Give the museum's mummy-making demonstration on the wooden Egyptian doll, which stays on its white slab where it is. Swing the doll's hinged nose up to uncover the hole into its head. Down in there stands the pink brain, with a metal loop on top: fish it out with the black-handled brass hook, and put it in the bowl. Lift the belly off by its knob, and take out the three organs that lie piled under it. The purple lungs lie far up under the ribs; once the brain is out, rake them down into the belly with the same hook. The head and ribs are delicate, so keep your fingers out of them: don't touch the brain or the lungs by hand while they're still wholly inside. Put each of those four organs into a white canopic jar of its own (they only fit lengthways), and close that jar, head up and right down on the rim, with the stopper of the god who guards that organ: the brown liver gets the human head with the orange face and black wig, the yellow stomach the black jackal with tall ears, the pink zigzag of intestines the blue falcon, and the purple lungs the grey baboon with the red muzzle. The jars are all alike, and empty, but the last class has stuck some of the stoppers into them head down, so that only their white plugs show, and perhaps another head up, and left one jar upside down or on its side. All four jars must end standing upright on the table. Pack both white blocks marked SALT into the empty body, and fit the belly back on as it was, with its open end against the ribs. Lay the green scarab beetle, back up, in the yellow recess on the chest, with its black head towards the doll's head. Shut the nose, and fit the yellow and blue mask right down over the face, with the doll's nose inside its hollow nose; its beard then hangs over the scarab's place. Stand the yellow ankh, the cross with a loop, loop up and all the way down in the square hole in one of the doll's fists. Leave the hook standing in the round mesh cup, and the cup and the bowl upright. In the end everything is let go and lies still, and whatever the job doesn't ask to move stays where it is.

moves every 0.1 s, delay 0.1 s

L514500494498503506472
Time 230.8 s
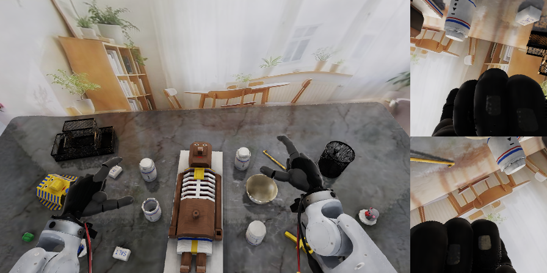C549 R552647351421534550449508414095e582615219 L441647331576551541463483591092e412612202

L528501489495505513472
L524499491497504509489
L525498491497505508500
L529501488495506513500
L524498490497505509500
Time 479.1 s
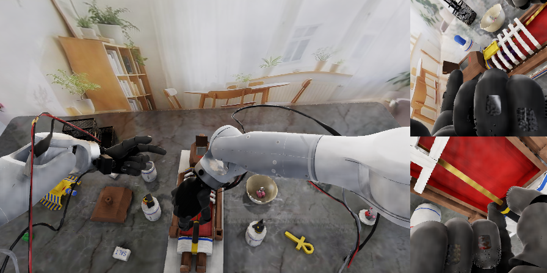C549 R495660310528586457595469500012e571570292 L466630349592464514532592522058e391589257

R501503508
R501503507502500500492e492489505
R501503507503500499492e491487506
R504503508503499498492
R502502505
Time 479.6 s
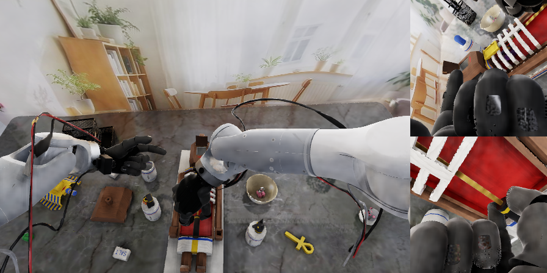C549 R495662314529587461595468498012e568566293 L466630349592464514532592522058e391589257

R501501502
Re498496501
Re498496501
hold
hold
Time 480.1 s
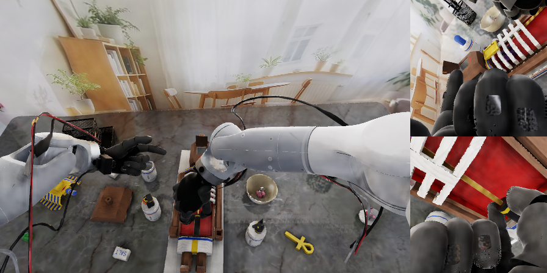C549 R496662315529588462595468498012e567565294 L466630349592464514532592522058e391589257

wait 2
R500503500498500500492
R500505500496500500492
R501506497496500500492
R501505495
R501502492497500500492e494491503
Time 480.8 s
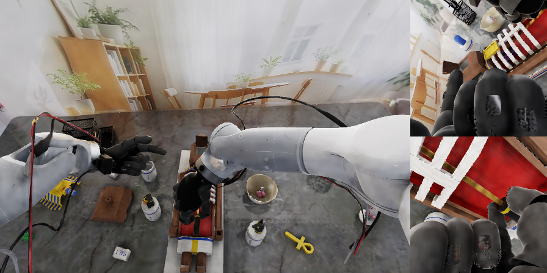C549 R495663315529586458595468499012e565567294 L466630349592464514532592522058e391589257

R501500490497500500492e494488504
R503498488498499498492
R502496485496499499492
R501496481495499500492
R502496479495500500492
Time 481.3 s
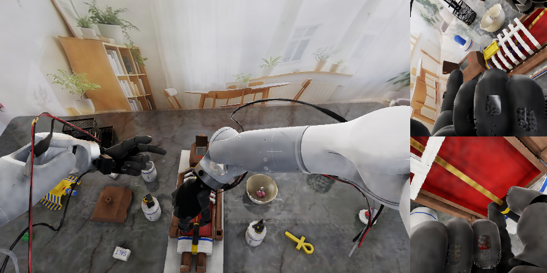C549 R495662309529583453595468501012e564563295 L466630349592464514532592522058e391589257

R502496476496500500492e504489501
R502497476497500500492e503487502
R503498476
R502498477498499499492
R502498485
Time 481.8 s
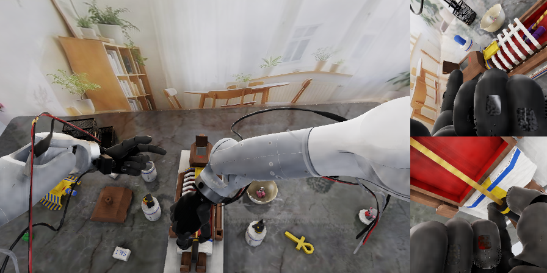C549 R495661298528581448595469503012e566560295 L466630349592464514532592522058e391589257

R501498488498500500492
R501498488
R501499487498500500492
R502499492e496494501
R502499494498500499492e495493502
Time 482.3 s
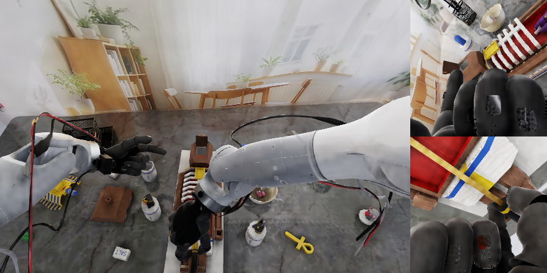C549 R494660291528579446595469504012e568559295 L466630349592464514532592522058e391589257

R501499493
R500499492499499500492
R500499491498499500492
R501499492
R501499494
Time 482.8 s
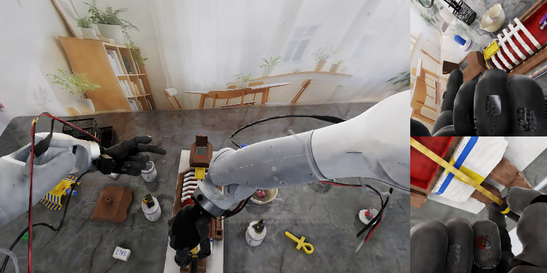C549 R494659288528578444595469505012e567557295 L466630349592464514532592522058e391589257

R502500497
hold
hold
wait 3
R501498503502500500492
R501495506504500500492
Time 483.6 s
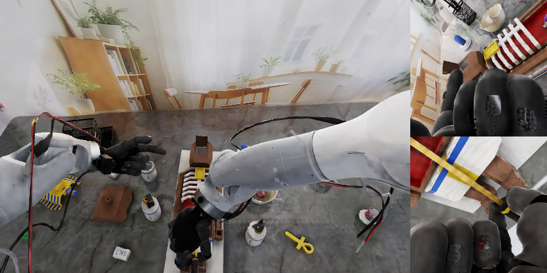C549 R495659287529577443595469505012e567556295 L466630349592464514532592522058e391589257

R500487507
R499481505499500500492
R498486503
R499495502
hold
